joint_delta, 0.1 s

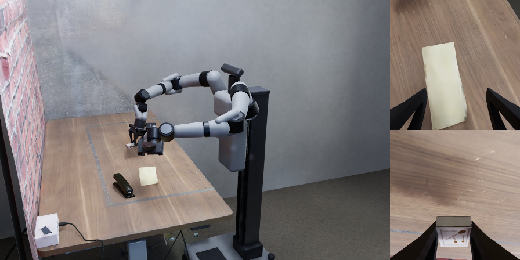R joints -62 55 -53 -102 -64 -59 -42, 523 -166 77, 33 9 -94, -25 97 0, 33. L joints -60 51 -49 -85 28 -4 -89, 510 124 135, -27 -63 -73, -92 38 1, 66. Torso joints 590. Base. Camera 932 1643 819, -36 -87 -34, -92 39 0

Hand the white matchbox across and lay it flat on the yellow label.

R490515480418500494512490 L500469503497504484468499 B500500500
